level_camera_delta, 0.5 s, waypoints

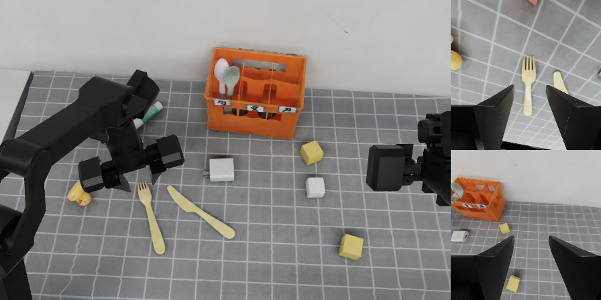R 290 580 300, -1 70 71, 100 0 1, 47. L -167 775 331, 6 98 -16, 95 -1 32, 43. Camera 833, 0 89 46, 100 0 0

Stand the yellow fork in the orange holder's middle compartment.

R500500500500500500501 L499541503500500500501
